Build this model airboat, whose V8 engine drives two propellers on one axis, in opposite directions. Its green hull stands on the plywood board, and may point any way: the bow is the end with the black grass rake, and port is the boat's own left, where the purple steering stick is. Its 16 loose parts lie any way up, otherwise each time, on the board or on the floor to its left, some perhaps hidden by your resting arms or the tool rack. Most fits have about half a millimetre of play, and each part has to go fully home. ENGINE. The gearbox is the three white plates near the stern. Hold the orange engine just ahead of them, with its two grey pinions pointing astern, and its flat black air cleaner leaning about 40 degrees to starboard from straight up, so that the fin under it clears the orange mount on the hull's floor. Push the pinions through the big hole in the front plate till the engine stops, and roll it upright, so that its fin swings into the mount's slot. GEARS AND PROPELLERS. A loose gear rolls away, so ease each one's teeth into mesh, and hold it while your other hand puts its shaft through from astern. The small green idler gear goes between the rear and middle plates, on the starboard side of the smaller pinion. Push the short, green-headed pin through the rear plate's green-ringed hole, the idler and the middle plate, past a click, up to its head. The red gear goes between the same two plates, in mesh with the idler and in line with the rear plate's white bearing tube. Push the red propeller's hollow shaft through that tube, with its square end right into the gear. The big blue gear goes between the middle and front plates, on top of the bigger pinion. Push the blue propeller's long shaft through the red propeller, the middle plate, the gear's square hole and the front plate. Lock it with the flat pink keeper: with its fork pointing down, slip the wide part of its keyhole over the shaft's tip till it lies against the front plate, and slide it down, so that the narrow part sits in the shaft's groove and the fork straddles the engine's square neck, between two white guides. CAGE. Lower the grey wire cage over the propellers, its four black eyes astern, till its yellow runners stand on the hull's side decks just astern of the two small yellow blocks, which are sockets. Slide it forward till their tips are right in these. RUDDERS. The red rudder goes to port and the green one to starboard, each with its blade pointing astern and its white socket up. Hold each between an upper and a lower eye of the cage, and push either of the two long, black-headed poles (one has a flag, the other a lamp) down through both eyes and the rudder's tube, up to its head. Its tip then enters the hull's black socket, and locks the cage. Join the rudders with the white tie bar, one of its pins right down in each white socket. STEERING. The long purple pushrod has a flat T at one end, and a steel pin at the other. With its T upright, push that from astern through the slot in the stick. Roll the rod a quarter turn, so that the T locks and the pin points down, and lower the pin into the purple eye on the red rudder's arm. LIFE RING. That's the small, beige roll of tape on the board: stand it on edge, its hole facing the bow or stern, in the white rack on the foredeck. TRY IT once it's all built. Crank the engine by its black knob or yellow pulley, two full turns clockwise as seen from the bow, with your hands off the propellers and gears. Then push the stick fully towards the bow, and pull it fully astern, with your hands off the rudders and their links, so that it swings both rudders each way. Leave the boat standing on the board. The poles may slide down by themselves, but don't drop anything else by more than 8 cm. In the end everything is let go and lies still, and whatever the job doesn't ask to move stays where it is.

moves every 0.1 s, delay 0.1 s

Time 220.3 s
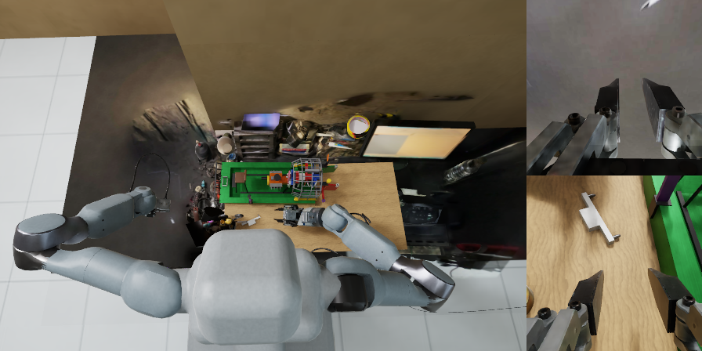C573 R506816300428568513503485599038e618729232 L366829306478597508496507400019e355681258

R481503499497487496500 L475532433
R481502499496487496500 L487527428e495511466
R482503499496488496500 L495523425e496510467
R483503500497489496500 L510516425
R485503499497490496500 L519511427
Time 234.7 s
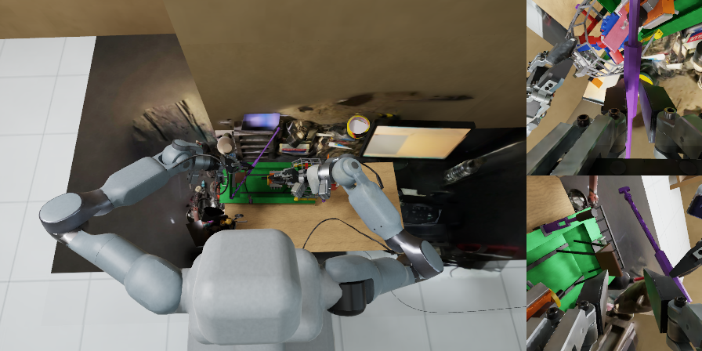C573 R499771328415552506451417524031e614733250 L484768341582557509456553572011e362691276

R454500494520484496500e492495539
R465501494512489498500e495493531
R475501495506494499500
R487501499503498499500
R495499500e500497505
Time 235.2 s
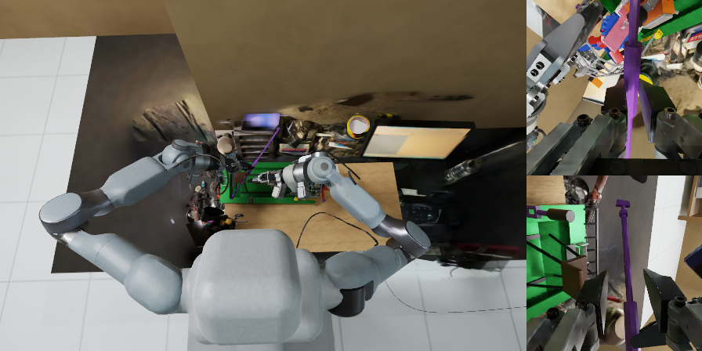C573 R482772326417556502444417492031e609735263 L484768341582557509456553572011e362691276

Re503495503
hold
hold
hold
R494504501500500501486
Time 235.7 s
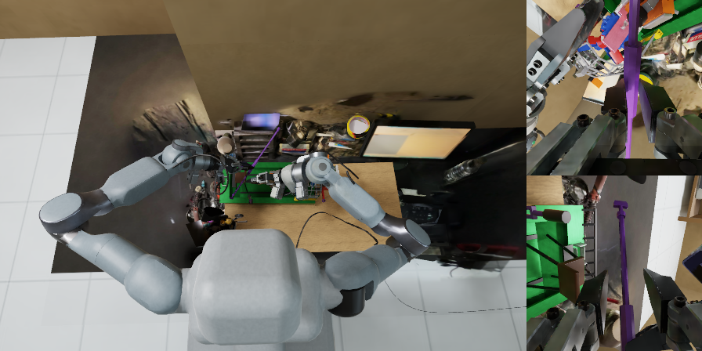C573 R481772326417556502444418492031e609735265 L484768341582557509456553572011e362691276

R487510501500500501486
R480516499499500500491e492502514
R476518499e491500518
R483514500
R489509500
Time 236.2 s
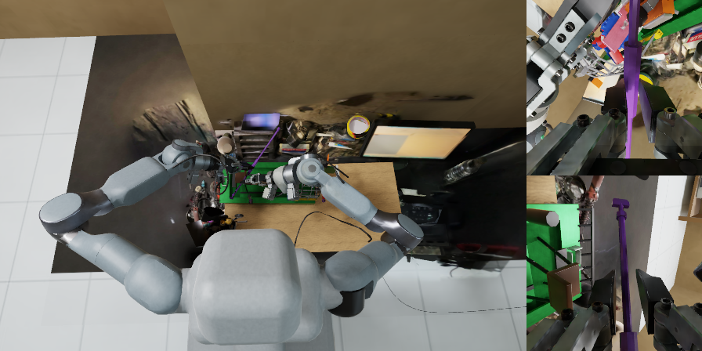C573 R473777326417556503444417492018e606736269 L484768341582557509456553572011e362691276

R496505502e501495507
R498502501e503493506
R502502501
hold
hold
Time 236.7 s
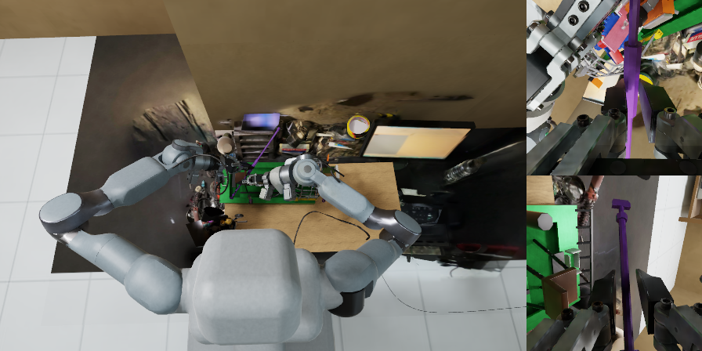C573 R471779326417556502444417491018e605736271 L484768341582557509456553572011e362691276

R500501501500500500481
R500500500500499500481
R500500500500499500490e503492506
R500500500500500500494e503492505
R500500500500500500494
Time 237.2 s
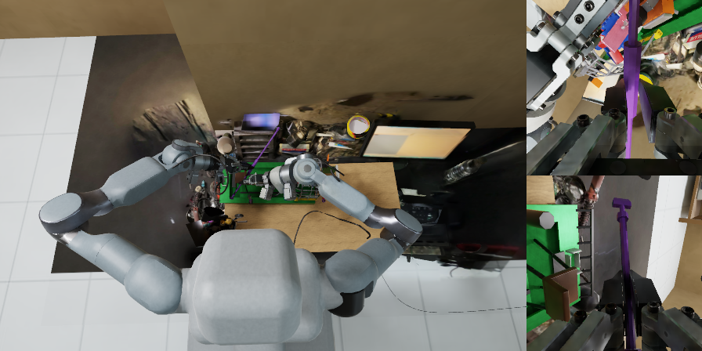C573 R471779327417556502444417491006e605735272 L484768341582557509456553572011e362691276

R500500500500500500494
hold
L500500500500501500514
L500500500500501500510
L500500500499500500507
hold
